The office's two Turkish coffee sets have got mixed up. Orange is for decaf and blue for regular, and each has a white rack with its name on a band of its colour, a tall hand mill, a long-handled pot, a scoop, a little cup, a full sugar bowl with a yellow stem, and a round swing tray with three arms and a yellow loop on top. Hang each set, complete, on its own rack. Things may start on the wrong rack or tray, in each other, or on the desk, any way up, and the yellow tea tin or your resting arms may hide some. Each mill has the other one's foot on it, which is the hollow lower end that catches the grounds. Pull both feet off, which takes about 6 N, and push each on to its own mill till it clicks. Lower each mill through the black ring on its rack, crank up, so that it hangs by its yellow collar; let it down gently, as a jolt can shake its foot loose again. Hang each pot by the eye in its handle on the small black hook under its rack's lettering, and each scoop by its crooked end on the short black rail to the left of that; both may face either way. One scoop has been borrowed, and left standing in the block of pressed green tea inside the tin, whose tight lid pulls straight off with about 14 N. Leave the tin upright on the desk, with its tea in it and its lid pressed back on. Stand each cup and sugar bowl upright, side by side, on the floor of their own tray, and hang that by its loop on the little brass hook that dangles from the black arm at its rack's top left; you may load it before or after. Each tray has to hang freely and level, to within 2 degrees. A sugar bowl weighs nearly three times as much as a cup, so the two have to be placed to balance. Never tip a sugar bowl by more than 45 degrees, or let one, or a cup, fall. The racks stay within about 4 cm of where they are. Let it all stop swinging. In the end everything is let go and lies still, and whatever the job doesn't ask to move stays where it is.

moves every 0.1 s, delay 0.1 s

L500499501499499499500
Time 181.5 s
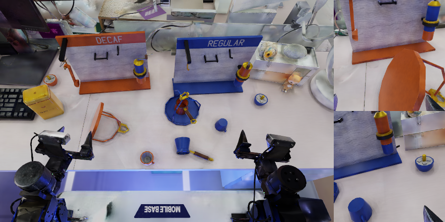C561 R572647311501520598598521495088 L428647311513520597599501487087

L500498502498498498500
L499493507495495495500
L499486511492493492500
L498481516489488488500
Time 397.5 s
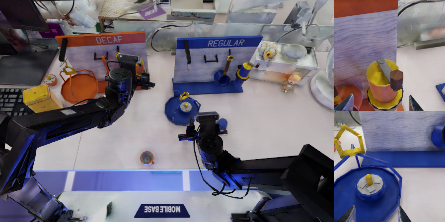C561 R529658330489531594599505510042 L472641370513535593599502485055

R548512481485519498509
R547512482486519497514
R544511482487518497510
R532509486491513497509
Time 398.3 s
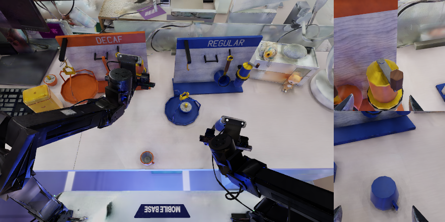C561 R552661322518549585598502478066 L472641370513535593599502485055

R502502499
R502503499
R502503499
R501503499
R501503498
R501503498
R502503499
R502503499
R502503499
R502503499
R501503499
R501503499
R501503499
R502502499
R502502499
R501502499
R501503498
R501503498
R502503499
R502503499
R502503499
R502503499
R502506500
R502510502
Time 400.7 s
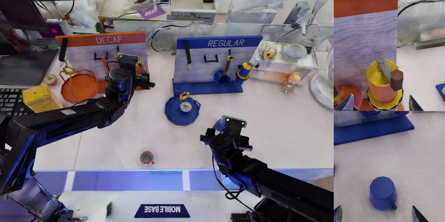C561 R552661322519550585597502478066 L472641370513535593599502485055

R503519507
R503526511
R501518508
R501513510
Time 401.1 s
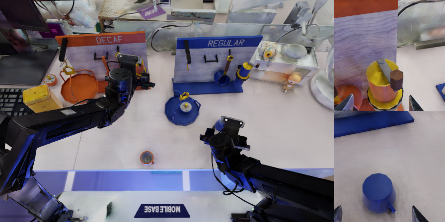C561 R553668324520551584597501476066 L472641370513535593599502485055

R502514511
R502516511
R501512508
R501508507
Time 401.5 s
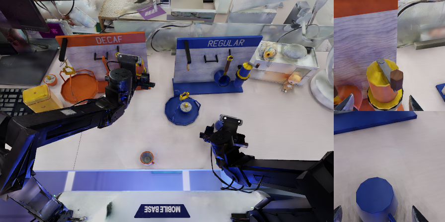C561 R554673329520551584597501476066 L472641370513535593599502485055

R501506507
R501506507
R501507506
R501506505
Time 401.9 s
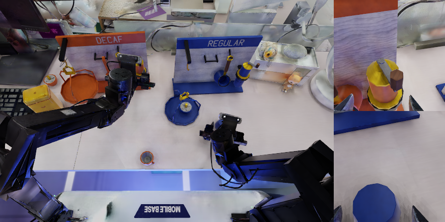C561 R554674331519550584597502477066 L472641370513535593599502485055

R501505505
R501505505
R501505502
R500504500
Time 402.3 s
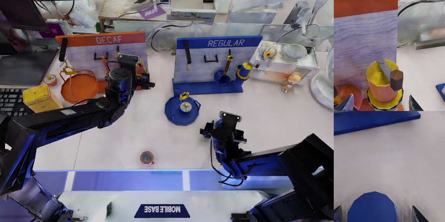C561 R555675333519550584597502476066 L472641370513535593599502485055

R500503499499499499464
R500504499499499499464
R501504499499500499478
R501504498498500500484
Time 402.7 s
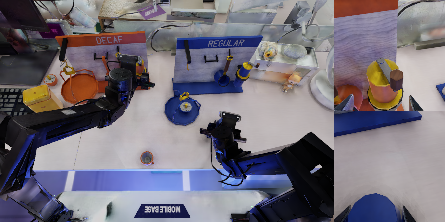C561 R555675334519549585597502477047 L472641370513535593599502485055

R501504498498500500484
R501504497498500499484
R501504497
R501504498
R501504498
R501504498
R501504498
R501504498
R501504497
R501504497
R501503498
R501503498
R501504498
R501504497
R501503498
R501503498
R501503498
R501504498
R501504498
R501503497
R501503498
R501504498
R501504498
R501503498
R501503498
R501504497
R501504497
R501501498 L501499495500501499500
R501499498 L501497490501503499500
R501492499499500500490 L507491475502509497500
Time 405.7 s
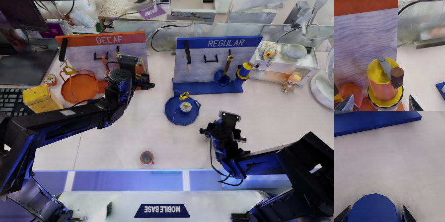C561 R555675334520550585597501477047 L471641369514535593599502485055

R500484501 L512484464503515494500
R497476502502500505490 L521476455504522492500
R495474501502500509490 L525472452505526491500
R491475500501500516490 L529472452505529490500
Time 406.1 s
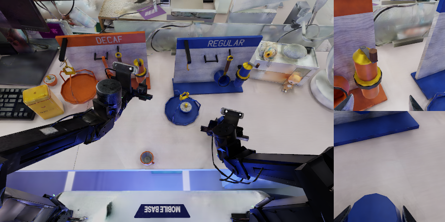C561 R555669334518550585597504477047 L476635354534530589594495465055

R488477500501500522490 L530472454505529490500
R485478499501499528490 L531472458505530490505
R484478499501500531490 L531471460505530490505
R482476499501500532490 L531472463505530490500
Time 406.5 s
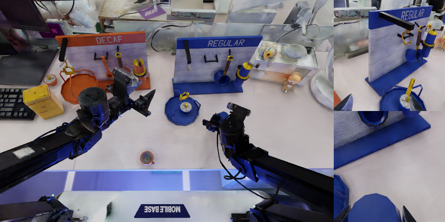C561 R550659333502551586591536477047 L489622336571517568570486430059

R482475500502500532490 L531472465505530490500
R482475500502499533490 L531472473504529490500
R482474500502499533490 L530471480505528490500
R482472500502499533490 L524478489504522492500
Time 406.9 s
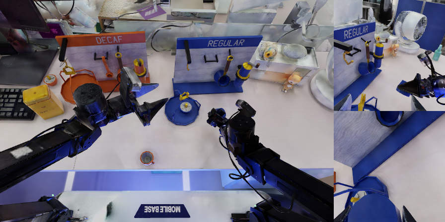C561 R545652333485548586573564477047 L499614327590505542543484411059

R482471500503500533490 L518484495503516494500
R482469500504500534490 L510490499501509497500
R483469501504500534490 L504495500500504499500
R483470500503499533490 L501498501
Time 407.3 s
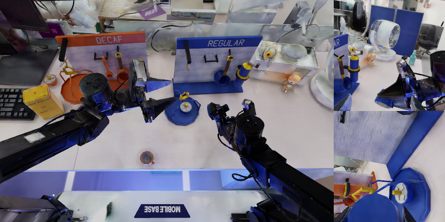C561 R540644332469537588541588477047 L505608325597497526525484405059

R483469499504499533490
R484468499504499534490
R483468499504499534490
R483468499504499534490
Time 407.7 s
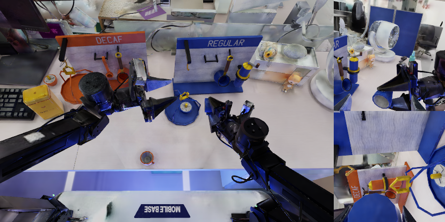C561 R534634332458518589499598479047 L505608325597497525525484404059

R484468498504499534490
R487467499504500533490
R487467499504500533490
R488467498504500534490
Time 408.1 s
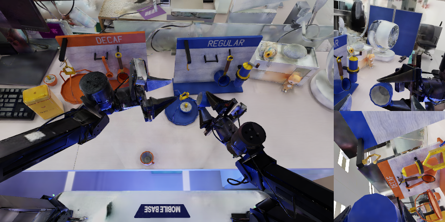C561 R528627332454501589466592481047 L505608325597497525524484404059

R488467498504500534490
R489466498504500534490
R489465498504500534490
R491467497505500532490
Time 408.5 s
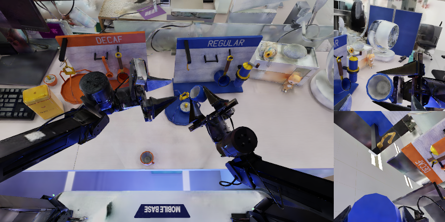C561 R523619332459483589433572483047 L505608325597497525524484404059

R493471497504500529490
R497478498503500521490
R499483498503500514490
R500489498502500507490
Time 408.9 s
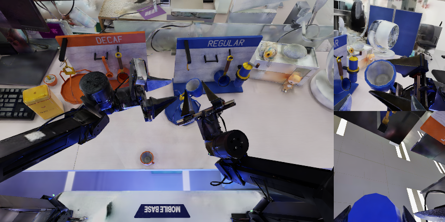C561 R519612332467470589415550485047 L505608325597497525524484404059

R500492498502500504490
R500493499502499502490
R500493499503499502490
R499493498502499502490
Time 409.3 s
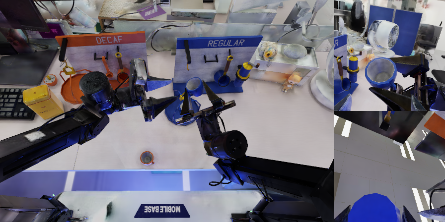C561 R520612332469469590413547486047 L505608325597497525524484404059

R499493498502499501490
R499494498
R499494499
R499495499
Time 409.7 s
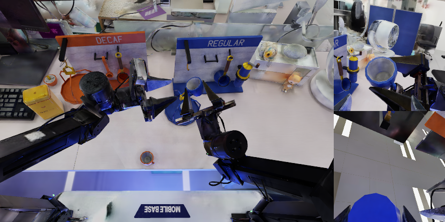C561 R520611332469468590413547487047 L505608325597497525524484404059

R499495499
R499495499
R500495499
R499495499
R499495499
R500495498
R500496498
R499497499
R499497499
R499497499
R499497499
R499497499
R499497499
R499497499
R500497499
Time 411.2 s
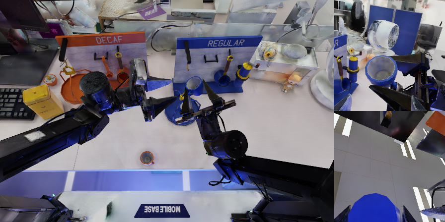C561 R519611332469468589412546487047 L505608325597497525524484404059

R500497499
R500498499
R500498499 L503501501
R500498499 L506501502500500499500
R500498499 L515501504500500498500
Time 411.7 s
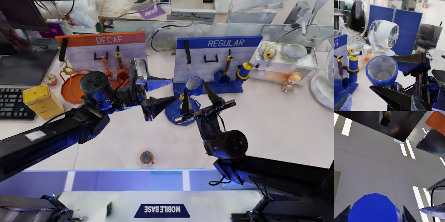C561 R519611332469467589413547486047 L506608325597498525524483404059

R500498499 L521499506501500496500
R500498499 L515498505501499497500
R500498499 L512497505
L514496505
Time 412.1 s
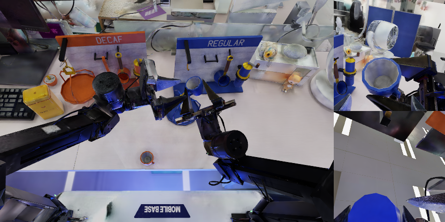C561 R519610332469467589412546486047 L512609327597496524523482404059

L515498505501499498500
L512499503
L509497503
L508496503
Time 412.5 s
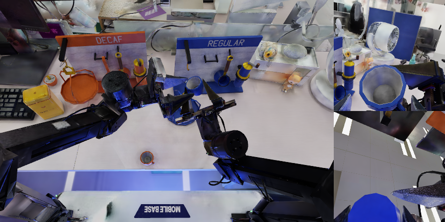C561 R519610332469467589412546487047 L517610329597495525523482404059

L507497503
L507497502
L505498501
L504499501
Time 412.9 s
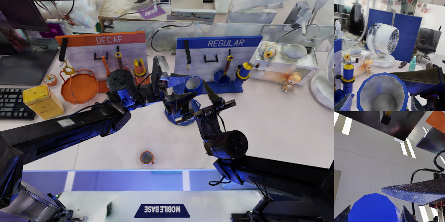C561 R519610331469467589412546487047 L520609329597494525523483404059

L504499501
L503499501
L502499501
L501500501500500500471
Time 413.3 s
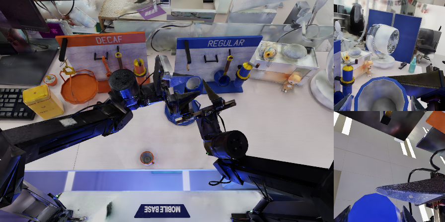C561 R519610331469467589412546487047 L521608330597494525523482404059

L501500500500500500471
L500500501500499500483
L500501501500499500484
L500501501500499500484
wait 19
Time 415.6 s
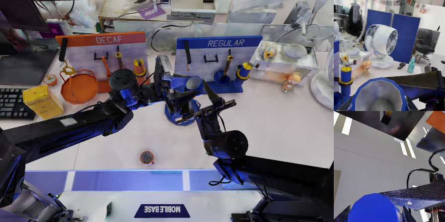C561 R519610331469467589413547487047 L521608329597494524522483404047

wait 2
R500500500500500501516
R500500500500500501516
R500500500500499500512
L502500492501505500490
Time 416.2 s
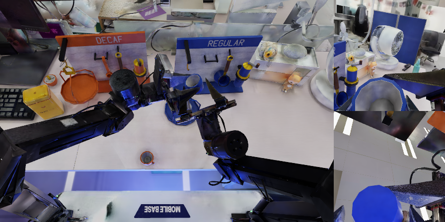C561 R520610332470467589412546487061 L521608331596493529527482405047

L502500492500505500490
L502501494500504500490
L501501495500504501490
R500502498 L501501495500504501490
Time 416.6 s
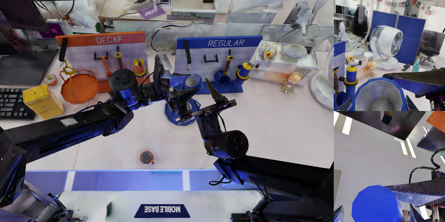C561 R520610331469466589412546487062 L521608331596493528526482405047

R501502495 L502500494500504500490
R504504487 L502499494501503500490
R507507481 L501498496
R512509479501503497500 L500498496
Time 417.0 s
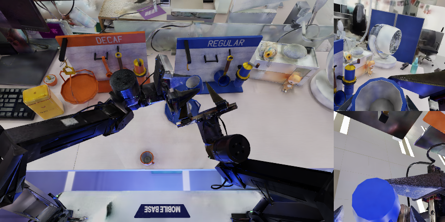C561 R520611328467466588413546485062 L521609331596494527525481405047

R514512479500505494500 L500498496
R516512485500508486500 L496505498501503503490
R517512491500510479500 L492511501502503505490
R517513497500511473500 L485527506502503510490
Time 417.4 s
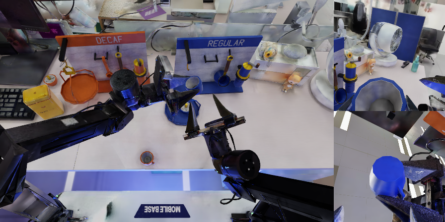C561 R525612320467466588416553489062 L520611331596496527526482405047

R517515500500513469500 L480537510503504514490
R517516501500513467500 L476549513502504517490
R517516501500513466500 L475554513502504517490
R516515502500512469500 L476556512502504517490
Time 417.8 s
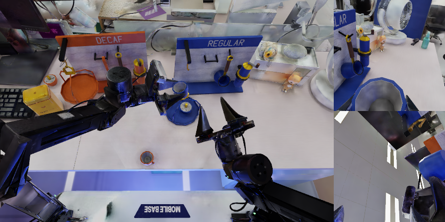C561 R532613317469475592441581503062 L510630339595517528530488405047

R515516502499511471500 L476555512503505517490
R512514502499508477500 L478554512503505515490
R508513502498507482500 L479552511503505514490
R504511502498504489500 L486545507503505510490
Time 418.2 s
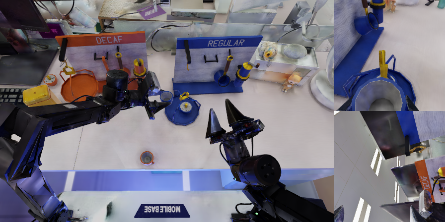C561 R536615317471480594462592508062 L501651344589536527531495405047

R503509502498503494500 L490540505502504506490
R502507502498503496500 L496525503502503502490
R502507502498503497500 L500512501503503499490
R503507503498503497500 L503499499503503498490
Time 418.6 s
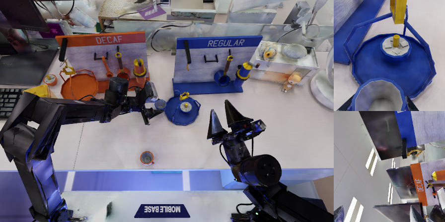C561 R537615317471481594467594509062 L497667346585545526530498405047

R503506503498502497500 L503495498502503497490
R503506502498502497500 L503494497501503497490
R502506502498502497500 L503493497501503497490
R501506502498502498500 L503494496500503497490
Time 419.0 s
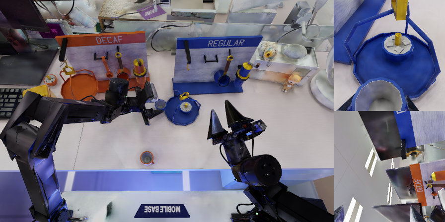C561 R537616317471482594468594508062 L497668347585545527530500405047

R502506502498502498500 L503494496500503497490
R502505503499503498500 L503494497500503497490
R502506503499502498500 L503494497501503497490
R502505502499502498500 L503494497501503497490
R503504501499502498500 L503493496500503497490
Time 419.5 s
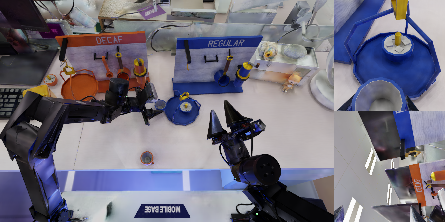C561 R537616317471482594468594508062 L497668347585545527530500405047

R503504502499502498500 L503494496500503498490
R502506502498503497500 L503494496500503498490
R502506502498502497500 L503494496500503498490
R502506503498503497500 L503493497500503497490
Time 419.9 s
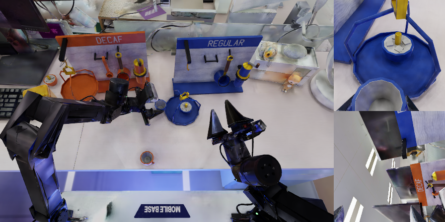C561 R537615317471481594467594509062 L497668347585545527530499405047

R502506503498502498500 L503493497500503497490
R503505503499502498500 L503493497501503497490
R503504502499502498500 L503493497501503497490
R502504502499502498500 L503493497501503497490
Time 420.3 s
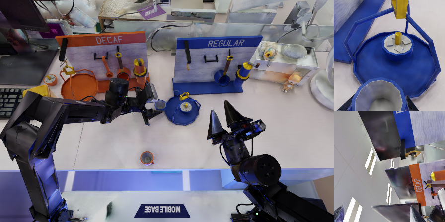C561 R537616317471482594468594508062 L497668347585545527530500405047

R502505502498502498500 L503493496500503497490
R502505502498502498500 L503493496500503497490
R502506502498502498500 L503494496500503498490
R502505502498503498500 L503494497500503498490
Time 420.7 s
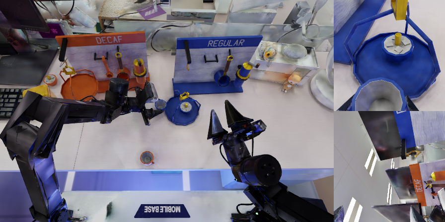C561 R537616317471482594468594509062 L497668347585545527530500405047

R502505502498503498500 L503494497500503498490
R502505503498502498500 L503494497500503498490
R503505503499502498500 L503494497500503497490
R502505503499502498500 L503494497500503497490
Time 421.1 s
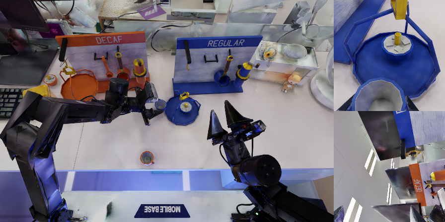C561 R537616317471482594468594508062 L497668347585545526530499405047

R502504502499502498500 L503493497500503497490
R502504502498502498500 L502494497501503498490
R502505502498502498500 L502494497501503498490
R502506502498502498500 L502494497500503498490
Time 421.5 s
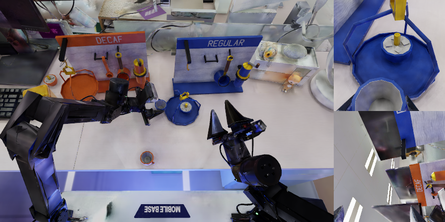C561 R537616317471482594468594508062 L497668347585545526529500404047

R502505502499502498500 L502494497500502498490
R502505503499503498500 L502494497500502498490
R502504502499502498500 L503493497500503497490
R503504502499502498500 L503493497500503497490
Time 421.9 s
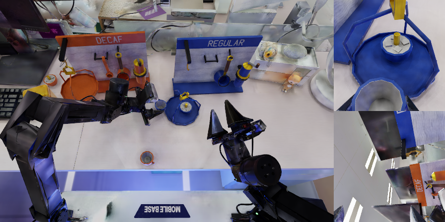C561 R537616317471482594468594509062 L497668346585545526529500404047

R503505502498502498500 L503491496501504497490
R502506502498502497500 L504489495501504497490
R501506502498502498500 L504488494501505496490
R501506503498502498500 L504487494501505496490
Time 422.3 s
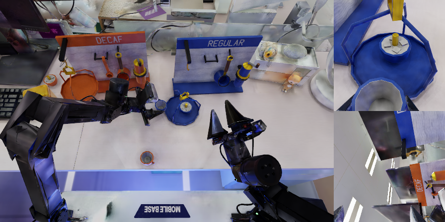C561 R537616317471482594468594509062 L497668346586544525528499404047

R503505503498503498500 L504488494501505496490
R503504502499503498500 L503489495501504497490
R502504502499502498500 L503490496501503497490
R502504502499502498500 L502491497501503497490
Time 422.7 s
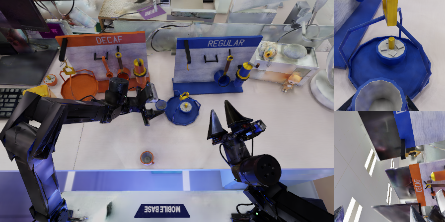C561 R537616317471482594468594508062 L498667345587543524526499404047

R502504502499502498500 L502492497501503497490
R503504502499503498500 L502492497501503498490
R503504502499503498500 L502492497501503498490
R503504502499502498500 L502493496500503498490
R503505502498502498500 L503492497500503497490
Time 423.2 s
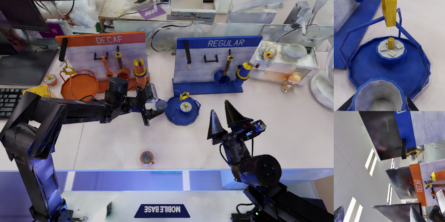C561 R537616317471482594468594509062 L498667345587543523526500403047

R502505502498502498500 L503492497500502497490
R501506503498502498500 L503491497501502497490
R502506503498502498500 L502492497501503498490
R503504502499503498500 L502492497501503498490
